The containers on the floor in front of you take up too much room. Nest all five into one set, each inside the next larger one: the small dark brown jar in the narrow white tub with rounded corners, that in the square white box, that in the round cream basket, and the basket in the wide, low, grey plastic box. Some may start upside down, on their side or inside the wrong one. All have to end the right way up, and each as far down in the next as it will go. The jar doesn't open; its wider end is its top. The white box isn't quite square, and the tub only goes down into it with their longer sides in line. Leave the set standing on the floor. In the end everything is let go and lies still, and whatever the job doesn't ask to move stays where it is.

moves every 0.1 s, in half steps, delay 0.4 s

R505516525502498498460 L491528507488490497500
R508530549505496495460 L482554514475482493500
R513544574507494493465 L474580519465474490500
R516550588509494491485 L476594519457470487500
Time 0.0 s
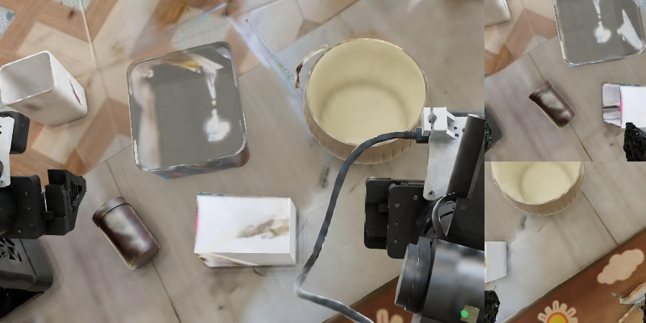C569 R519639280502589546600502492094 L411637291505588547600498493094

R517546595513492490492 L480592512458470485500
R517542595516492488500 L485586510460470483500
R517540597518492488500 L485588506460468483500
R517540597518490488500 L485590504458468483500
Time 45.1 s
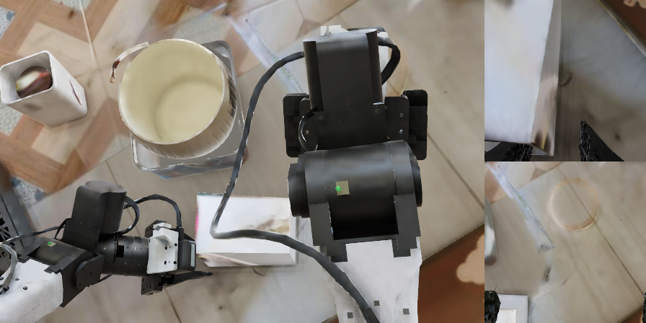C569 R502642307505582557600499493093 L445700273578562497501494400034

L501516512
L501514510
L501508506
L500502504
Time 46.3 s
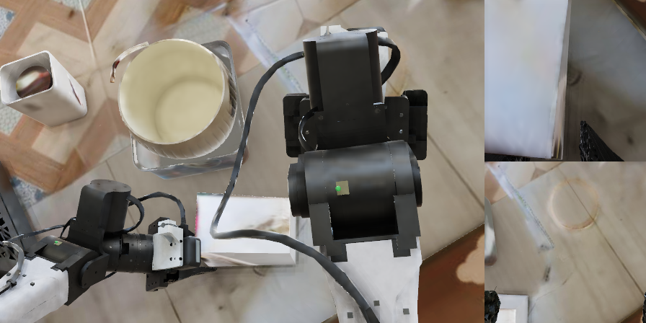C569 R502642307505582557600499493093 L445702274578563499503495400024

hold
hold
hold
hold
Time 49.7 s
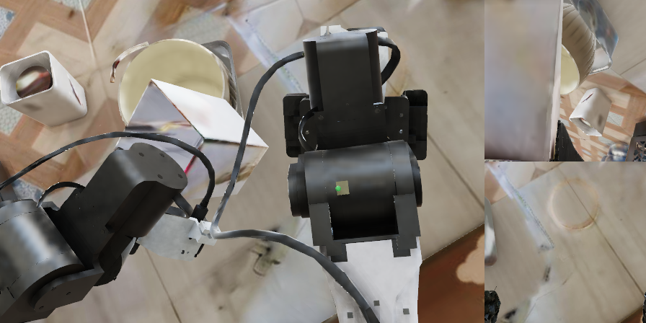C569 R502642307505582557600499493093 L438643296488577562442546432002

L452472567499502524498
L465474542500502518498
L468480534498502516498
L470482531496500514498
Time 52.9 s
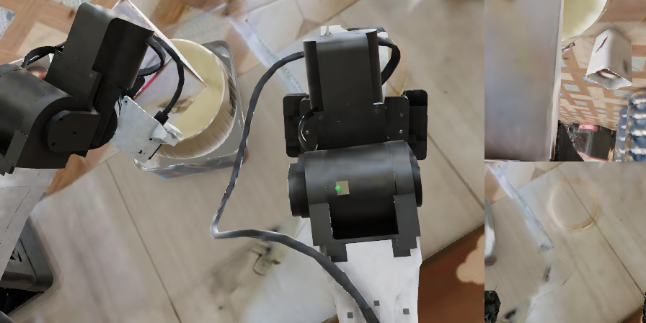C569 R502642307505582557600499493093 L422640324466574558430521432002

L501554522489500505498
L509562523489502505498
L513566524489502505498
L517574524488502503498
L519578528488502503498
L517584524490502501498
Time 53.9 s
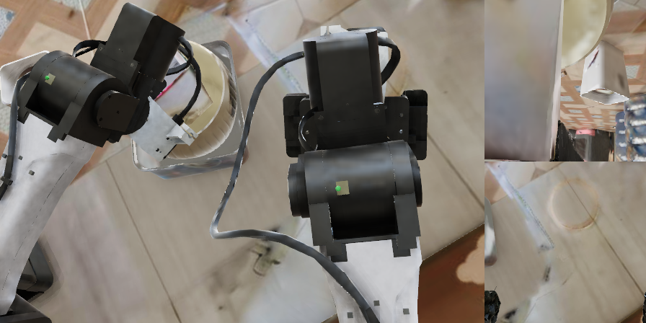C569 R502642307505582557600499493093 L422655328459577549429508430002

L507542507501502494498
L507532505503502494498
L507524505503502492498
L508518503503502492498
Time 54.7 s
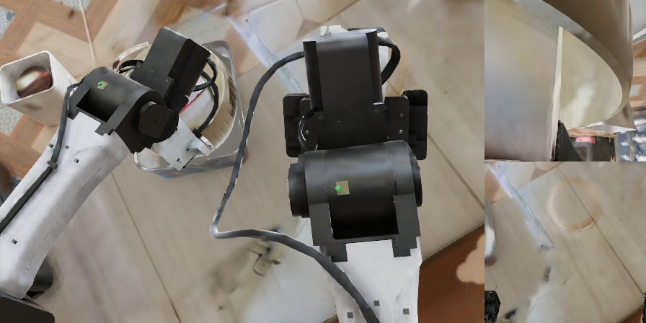C569 R502642307505582557600499493093 L422673330457578546429503429002

L505508495
L503504492
L505504493499502494498
L505504493499502494498
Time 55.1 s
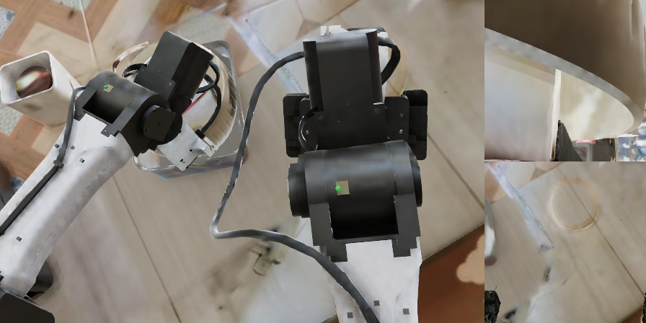C569 R502642307505582557600499493093 L423675331458578547429504429002

L505504493497502494498
L505504493497502496498
L505504493497502496498
L505504493
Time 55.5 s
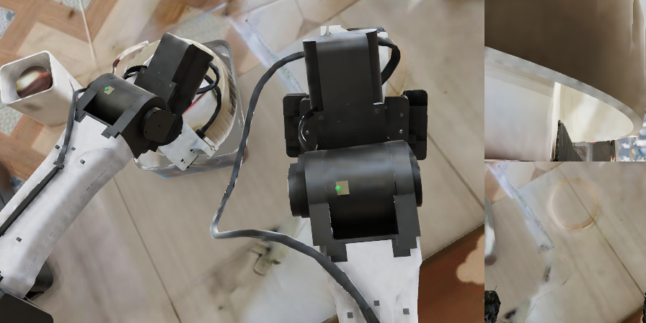C569 R502642307505582557600499493093 L423675331458577548429505429002

L505504493
L505502495
L503502494
L503502494
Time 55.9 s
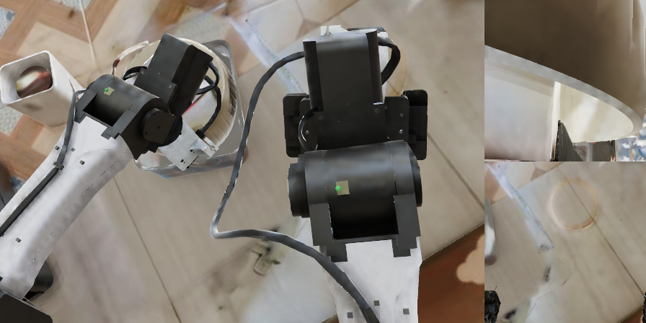C569 R502642307505582557600499493093 L423676331458577548429505430002

L504502497
L504502497
L504502497
L504500497
L504502497
L504502497
L502502496
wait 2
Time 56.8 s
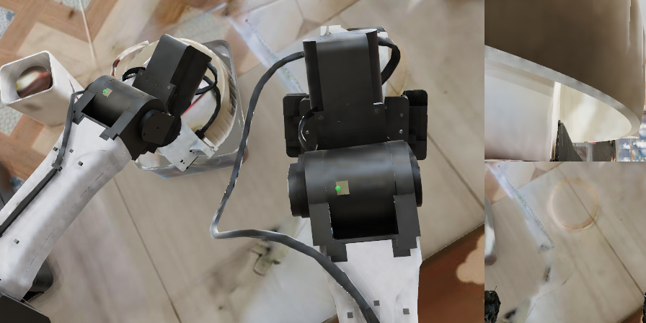C569 R502642307505582557600499493093 L423676331459577548429506430002

hold
hold
L500502500500500500532
L500502500500500500532
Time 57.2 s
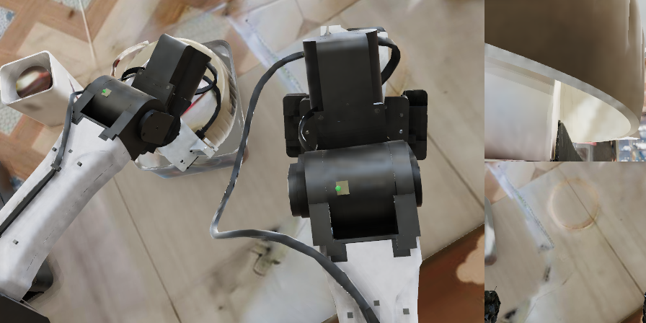C569 R502642307505582557600499493093 L423675331459578548429506430002

L496472502502498502522
L489438505505498507500
L485406506511488505500
L483388508518480502500
L459394505524466503500
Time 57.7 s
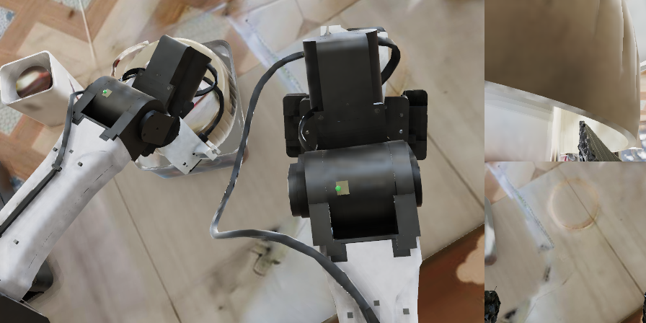C569 R502642307505582557600499493093 L424677330463581546428507431033

L435410502524456503500
L413438504523452507500
L396450512523448507500
L385466514524448505500
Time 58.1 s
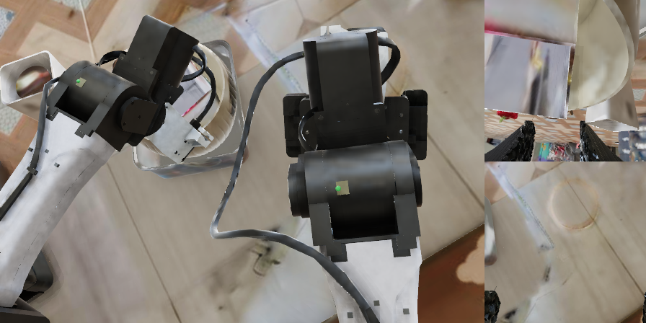C569 R502642307505582557600499493093 L425663330465580549431514429033

L383464516528450503500
L387470517528452501500
L389474515528454501500
L393478519528454501500
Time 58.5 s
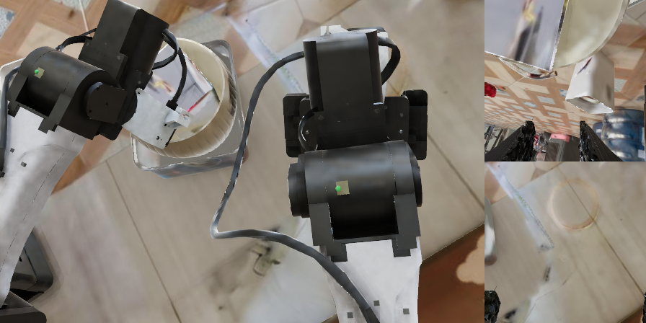C569 R502642307505582557600499493093 L416656330458578546447520418033

L396486524528454501500
L398496526526456501500
L400502524522456501500
L404512525520456502500
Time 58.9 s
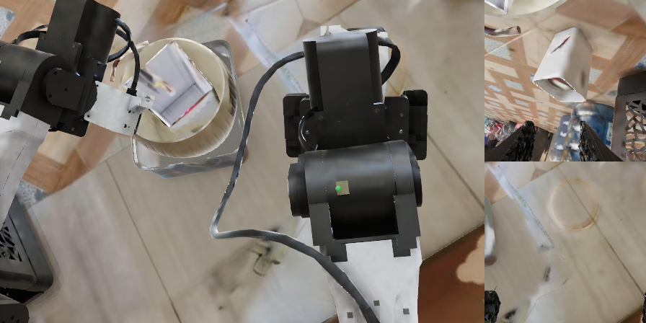C569 R502642307505582557600499493093 L400657329451578539466524409033

L410520527516456502500
L422534531512460503500
L429544534506462503500
L452534530505472505500
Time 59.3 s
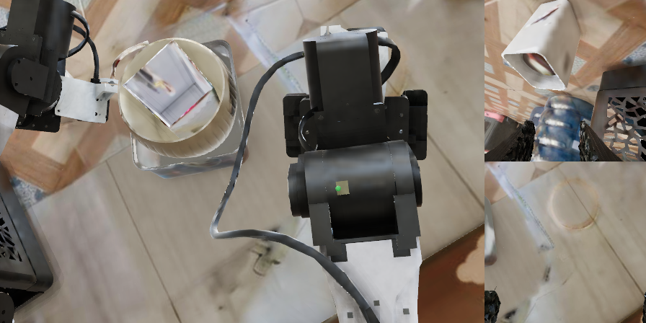C569 R502642307505582557600499493093 L386659330446578531487529405033

L460524527507476505500
L463520520505478505500
L468516518505482507500
L466522516501482506500
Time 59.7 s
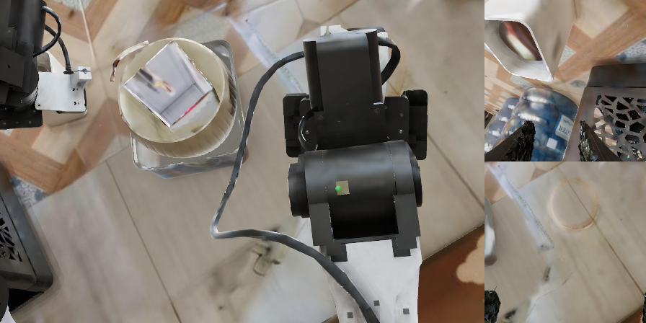C569 R502642307505582557600499493093 L375664332443579523505531405033

L468524514499482506500
L472520515499486508500
L472520513499486508500
L473520509499486508500
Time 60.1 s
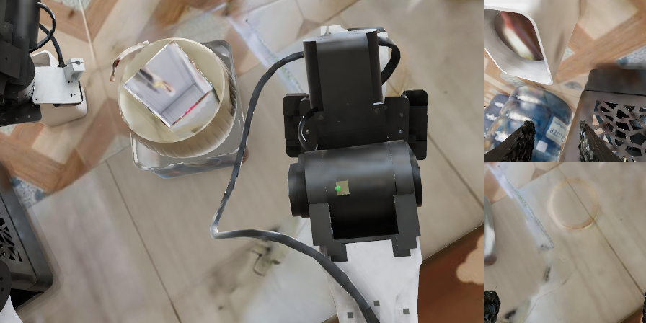C569 R502642307505582557600499493093 L372667333443580520512532406033

L473520511499486508500
L472522513499486508500
L472522513499486508500
L474522511499486508500
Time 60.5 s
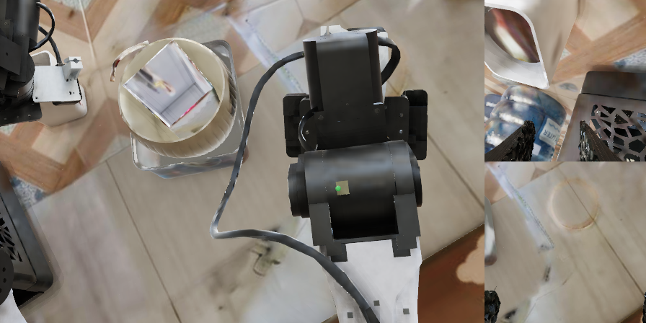C569 R502642307505582557600499493093 L370669334443580516517531406033

L477518509499488508500
L479512510499490508500
L481508510501492508500
L481506510501494510500
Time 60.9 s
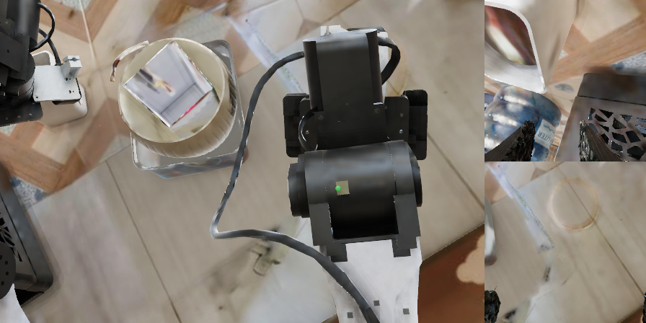C569 R502642307505582557600499493093 L368671334443581514520530407033

L481508508499494510500
L481508508499494510500
L481506508499494510500
L483500504501496510500
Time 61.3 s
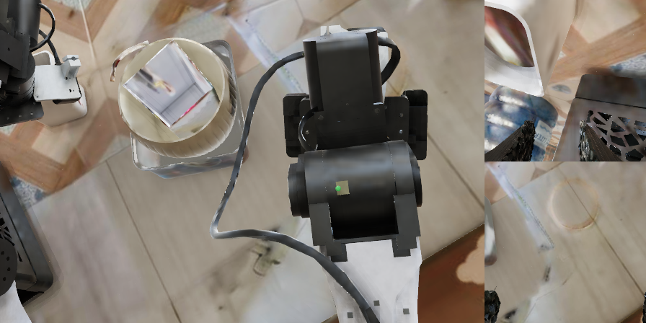C569 R502642307505582557600499493093 L368672334443581512523530407033

L488494501501498508500
L492492501501500506500
L496494502
L498496500
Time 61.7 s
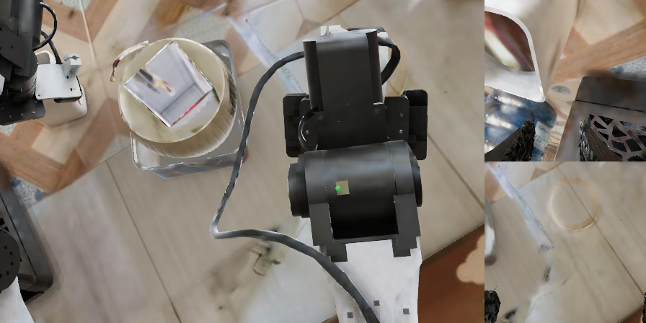C569 R502642307505582557600499493093 L367674335442581510524529408033

hold
hold
hold
L502498500500500498528
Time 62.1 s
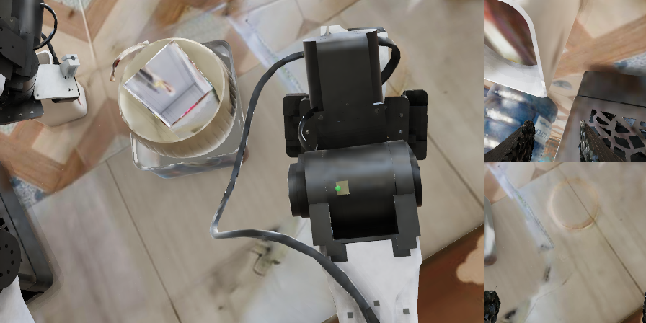C569 R502642307505582557600499493093 L365674335439579510524530408033

L502498500500500498528
L502516502496500498515
L500532504492500497500
L500542504490498497500
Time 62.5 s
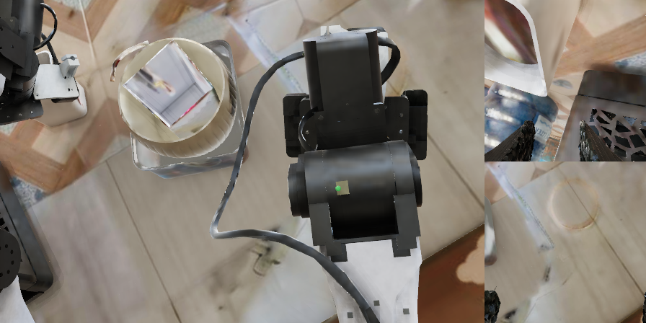C569 R502642307505582557600499493093 L365674335439578510524530408040

L499550506488498497500
L503548506488500497500
L503536504493500495500
L503528504495500495500
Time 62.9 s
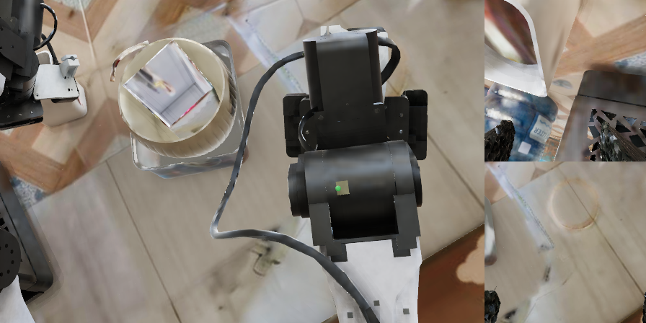C569 R502642307505582557600499493093 L365674335439578509524530408061

L503526504495500495500
L505532505493500495500
L505536505493500495500
L506530503493500495500
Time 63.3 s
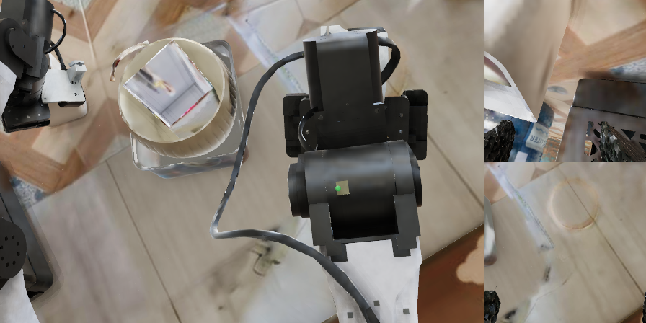C569 R502642307505582557600499493093 L365680336439579505525525406061

L506520503495500493500
L506516503497500494500
L506514501497500494500
L506516499497500494500
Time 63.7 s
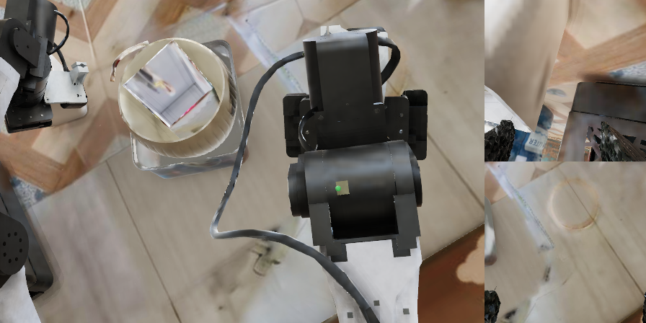C569 R502642307505582557600499493093 L364682336438579503525523406061

L508516499497500494500
L508514499497500496500
L506514499
L504508498
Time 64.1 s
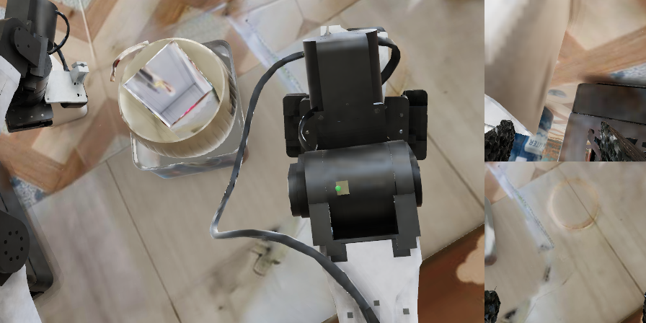C569 R502642307505582557600499493093 L364683336439579503525524406061

hold
hold
hold
hold
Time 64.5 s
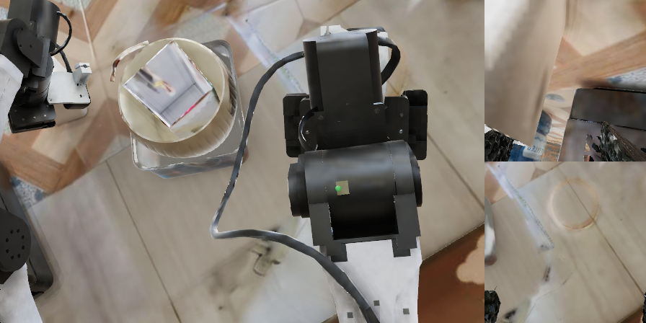C569 R502642307505582557600499493093 L365685336440580502525522406061

L500496500500500500460
L500496500500500500460
L500498500500500500460
L500502498498500500477
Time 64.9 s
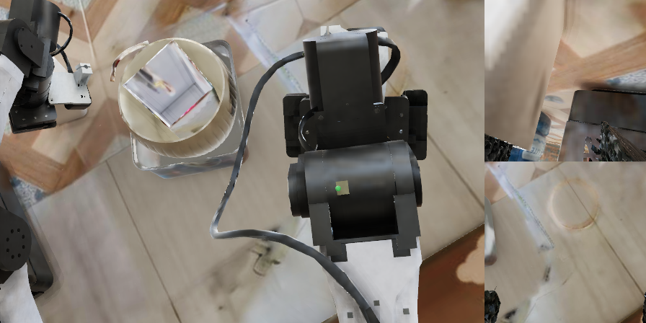C569 R502642307505582557600499493093 L365685336440580502526521406061

L500502496498500500490
hold
hold
hold
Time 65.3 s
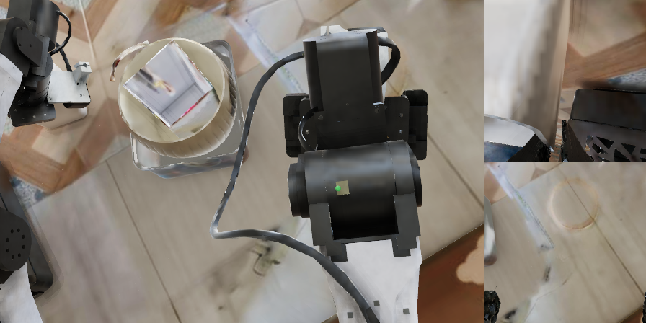C569 R502642307505582557600499493093 L365684337440580503526522406010

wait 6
L500468500504506502498
L502434500506512503498
L510394499513528506498
L518354498521540509498
L514360498525534507498
L531340508533540510498
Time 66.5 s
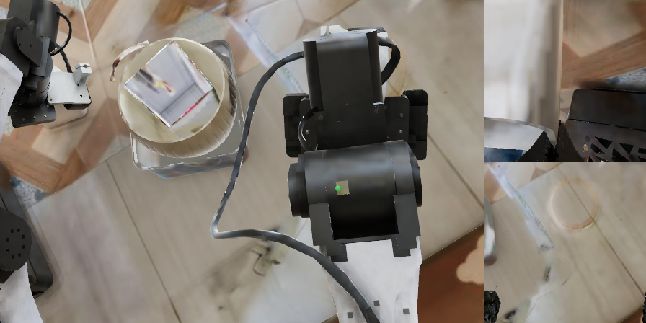C569 R502642307505582557600499493093 L365685336441581502526521406003

L545342513535546512498
L563344510530554516498
L576336505530556518498
L554364506529540514498
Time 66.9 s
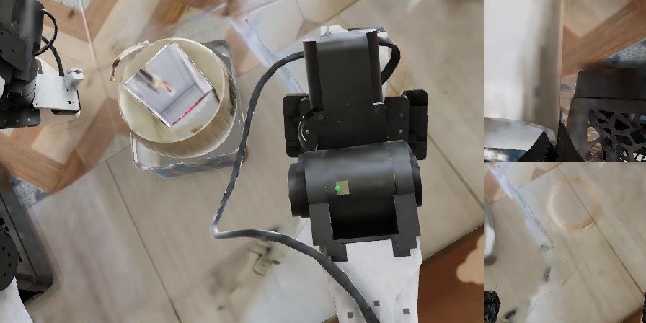C569 R502642307505582557600499493093 L366673333441580510513521403003

L558366503526540515498
L566364500526542515498
L583360498524546515498
L565370496527536511498
